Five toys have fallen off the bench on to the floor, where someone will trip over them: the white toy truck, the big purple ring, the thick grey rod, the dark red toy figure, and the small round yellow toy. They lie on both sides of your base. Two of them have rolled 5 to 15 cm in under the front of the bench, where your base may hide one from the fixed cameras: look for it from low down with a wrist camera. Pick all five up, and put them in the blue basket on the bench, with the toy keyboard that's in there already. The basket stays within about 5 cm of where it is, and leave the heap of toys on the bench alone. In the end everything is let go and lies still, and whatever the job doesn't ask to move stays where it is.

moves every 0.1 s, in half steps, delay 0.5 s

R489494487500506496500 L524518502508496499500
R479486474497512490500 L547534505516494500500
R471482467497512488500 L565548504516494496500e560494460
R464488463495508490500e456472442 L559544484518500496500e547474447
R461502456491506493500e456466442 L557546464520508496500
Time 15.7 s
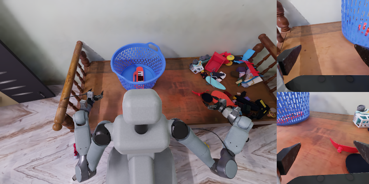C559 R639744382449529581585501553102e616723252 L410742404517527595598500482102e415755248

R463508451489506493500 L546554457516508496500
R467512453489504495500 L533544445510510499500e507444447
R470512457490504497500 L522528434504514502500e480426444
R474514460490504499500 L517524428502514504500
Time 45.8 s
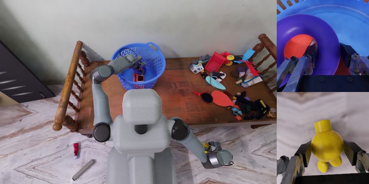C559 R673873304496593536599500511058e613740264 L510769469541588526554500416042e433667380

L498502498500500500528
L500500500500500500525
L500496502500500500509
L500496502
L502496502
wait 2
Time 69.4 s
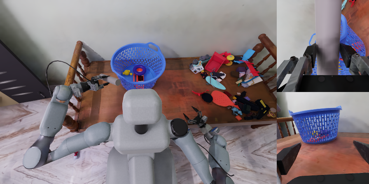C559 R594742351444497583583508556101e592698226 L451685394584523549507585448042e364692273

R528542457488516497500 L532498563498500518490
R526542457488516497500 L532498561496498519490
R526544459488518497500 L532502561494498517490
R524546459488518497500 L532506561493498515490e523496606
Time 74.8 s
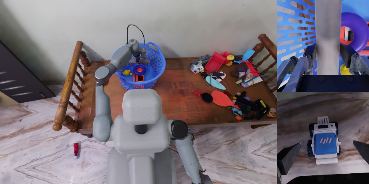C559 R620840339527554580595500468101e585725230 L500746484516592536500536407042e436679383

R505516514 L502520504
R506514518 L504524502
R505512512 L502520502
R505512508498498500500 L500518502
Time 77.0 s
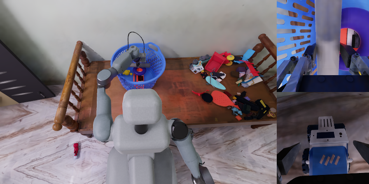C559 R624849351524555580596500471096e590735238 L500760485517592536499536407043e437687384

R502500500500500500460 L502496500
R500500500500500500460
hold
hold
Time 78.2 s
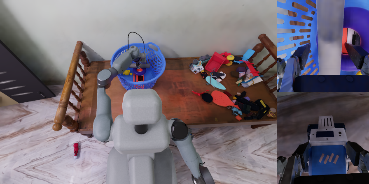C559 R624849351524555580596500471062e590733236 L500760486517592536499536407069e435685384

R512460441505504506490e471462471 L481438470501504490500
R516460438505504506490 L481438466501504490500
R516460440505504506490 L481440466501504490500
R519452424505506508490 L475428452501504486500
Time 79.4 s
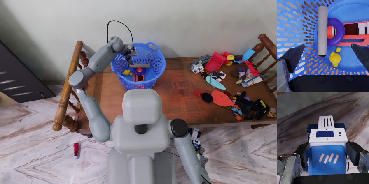C559 R630818305524547585591521463062e577702220 L484714461541584536503538407091e398672366

R509426465510500497490 L468462443504500483500
R504430478512500497490 L473470446503500486500e460508440
R502428484512498495490 L469472447503498486500e461508433
R499426492514498495490 L465476447503496488500
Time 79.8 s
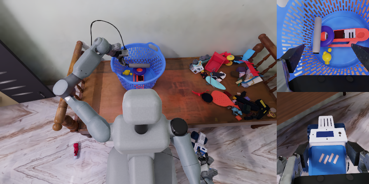C559 R633800289525541588588528462062e571691218 L475699444555575535508537408091e382673352

R498426496514498495490 L467478447503496488500
R491428509514494495490 L468480443503496486500
R490428517516494494490 L466486441500496484500
R488428523516494494490 L466490443500496484500
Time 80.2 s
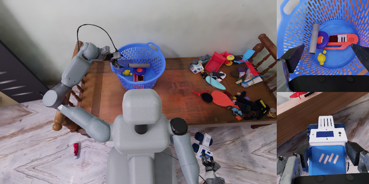C559 R634785283525534591589530465062e566685217 L468692432564568537513537408091e372677338

R485436532516492494490 L466492445500494484500
R482438542516488494490 L468496441498494484500
R481442548516488494490 L468496441498494484500
R481446552514488495490 L468500443498492484500
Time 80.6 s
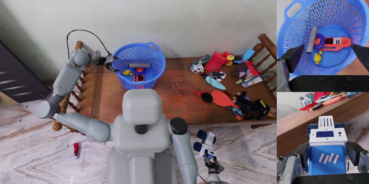C559 R633770284523523595591530470062e562681217 L461688420570561538519535408091e365682323

R479452556514488495490 L468504441496490482500
R478452558514488497490 L470508441496490482500
R478454562516488496490 L470512441494490482500
R478456564516486496490e504516498 L472516440492488483500
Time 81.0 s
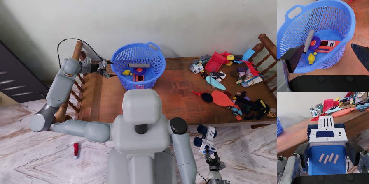C559 R629758292517512598593530480062e560680216 L454687407575552540527531409091e361688305

R480458564514486497490 L472518440492488483500
R478460564514486497490 L474520440490488485500
R478462566514488497490 L474524440486486485500
R478462566514488497490 L478524438486486483500e548492391
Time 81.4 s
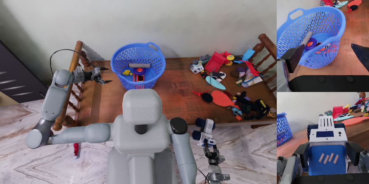C559 R625749302510503599595529490062e560680217 L448687394579543543536523410091e362693285

R476460565514486497490 L478528438486486483500e555480388
R476460565514486497490e516528500 L478534440485484487500
R476460565514486497490e516532500 L480532440483484488500
R476458563514486499490 L482534441483482488500
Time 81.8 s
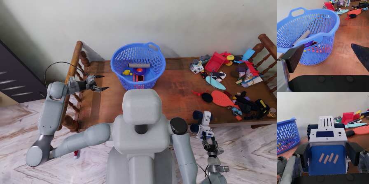C559 R621741316500492600596527502062e563683217 L442691380580535548548510413091e369697261

R474458563514486499490 L484536441483482488500e584460409
R474458561514486497490 L486538441481482488500e590442415
R474456561514486497490 L484544443477482490500
R474456559514484497490 L487544445479480490500
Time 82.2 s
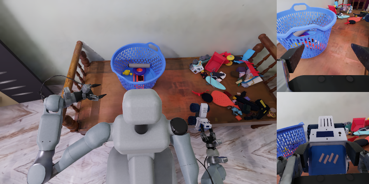C559 R618735327492485598596525512062e567687217 L437696369578533553557497418091e380695243

R470456559514484499490 L489544447479480490500e597444446
R471454557512484499490e533536513 L491548447479480492500e596428456
R469454555512484499490e531540513 L489552449477480492500
R467454555514484497490 L489554451477482494500
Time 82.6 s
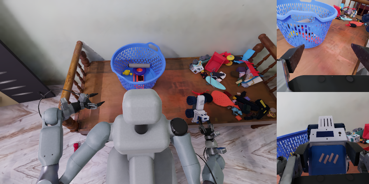C559 R613727340482477596595523523062e574692218 L434703358574534559566481428091e398689227

R465454554514482497490 L489556453479484494500e571444487
R465454554512482497490 L490556455481482494500e566438494
R467454551512484497490e541542526 L488558457481484494500
R465452550512484497490e541544528 L488558459481486494500
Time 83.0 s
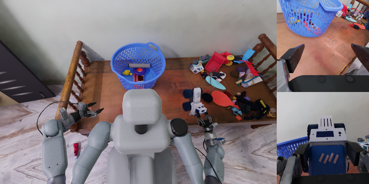C559 R608719351472469591592520535062e582697221 L431712347567538564575467442091e416679217

R465452550514484497490 L486556459483486494500
R463452548512482497490 L484558459485486495500e529460507
R461452548512482497490 L482558462485486495500e517456510
R462452546512484497490 L480562460484486498500
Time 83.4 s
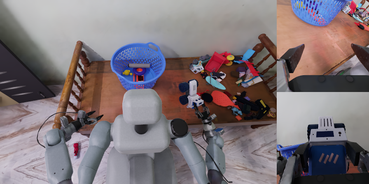C559 R601711362461463584587515547062e592704226 L428724338561544566579457456091e429670214

R460454546510484497490 L476562462488488499500
R460454544510484495490 L474562464488488501500e495472511
R460452544510482495490 L474560464488488501500e487464515
R460452544510484495490 L476562462488490501500
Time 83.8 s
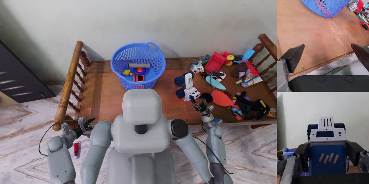C559 R594702372450458576581509558062e602710234 L426735330557549566580450468091e435665215

R460454544508486495490 L472564465488490501500
R460456542508484495490 L471562467490490503500e475488511
R460456540507484493490 L467560469490492505500e469484513
R458458542507486493490 L467562467488492503500
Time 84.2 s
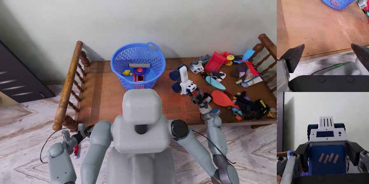C559 R585692383439455566572503569062e615712246 L422748322551555566583447480091e435660216

R458458542507486493490 L465560469490492505500
R456460543505486493490 L461560472493492507500
R456462543505486491490 L459560474493494507500e463504508
R454464541505486491490 L459560476493494507500e457502510
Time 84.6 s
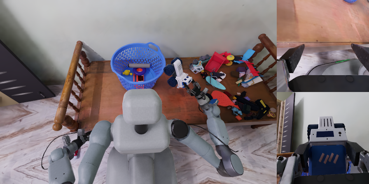C559 R577685390431455557565498576062e624712258 L417759316547560565584447487091e432659218

R454466543503488492490 L459562474490492505500
R452470543503488490490 L455562476491492507500
R450470541503488488490 L456560478493494509500
R448474541503488488490 L456558480493494509500
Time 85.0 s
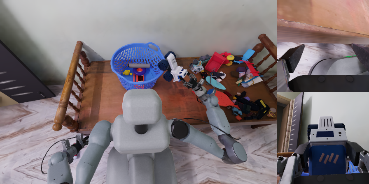C559 R568677399423457548556491582062e632708273 L410771311542565564586450493091e427661218

R448476541503488486490 L454560482493494507500
R448480543501488486490 L454560482495494507500
R448486543500488484490 L450560483493494509500
R446494543500488482490 L450558483493494511500e471526507
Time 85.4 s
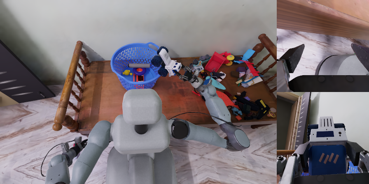C559 R557672408416463540547486587062e638700290 L403783307537570561588453500091e420664219

R446494542500488480490 L452556485493494509500
R446502542500490478490 L452558483493494509500
R446508540500490478490 L450558485493496509500
R445520538498488476490 L450558485493496509500
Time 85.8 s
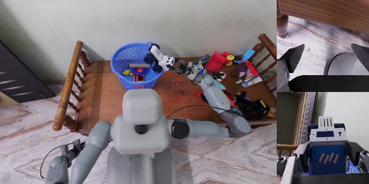C559 R546669416409473532537482591062e640691306 L394795304531574560590458505091e415671219

R447524535497488474490 L448558487493494511500
R451532535495490472490 L448556487493494511500
R453536533495490472490 L448556487495496509500
R457540530495490472490 L446558487493496509500
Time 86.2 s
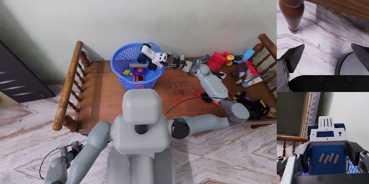C559 R534671424404488524526478594062e637680322 L385806301525578557592463510091e409677220

R459546528495490472490 L444558487493494511500
R460552526493490471490 L446556487493494511500
R462554526493490471490 L446556487491494511500e474532517
R466556523493490471490 L445556489491496511500e470532521
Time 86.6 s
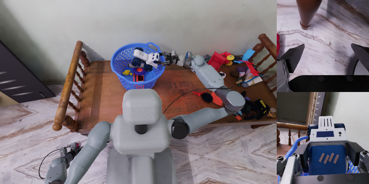C559 R522678430401508515513478597062e631671336 L376817300519581555594469513091e405684222

R470560521493492471490 L447556489493496511500
R470560519493492473490 L444556487491496511500
R472560517491492473490 L446556487491496511500
R474564517491492471490 L445554489491496511500
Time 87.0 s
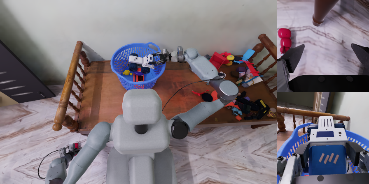C559 R514689435405530506500482598062e622663348 L365828298511585551595477518091e400692224

R475564514493492471490 L446556487491494511500
R477562512493492473490 L447552489491494511500
R481554510494492477490 L455546488491496509500
R489540509496496482490 L465534491493498509500
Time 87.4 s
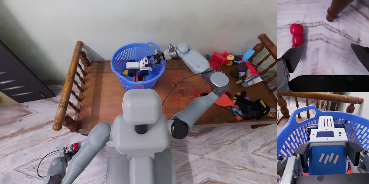C559 R507702438413549497490489599062e611658359 L355839297504588547596484521091e395700228

R493532509497498486490 L469528493495498507500
R493528507497496486490 L473524493495498507500
R492526503497496488490 L473520493495498507500
R494520505497498492490 L481516492496498504500
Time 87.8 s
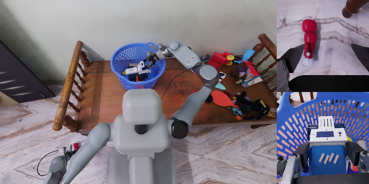C559 R502715440426566488482498598062e598654368 L345850295496591541596492525091e392708233

R498518504497498492490 L483514494
R496516502499498492490e477492508 L483512494496498504500
R496514502499498494490 L483512496
R496510502499498494490 L485512495
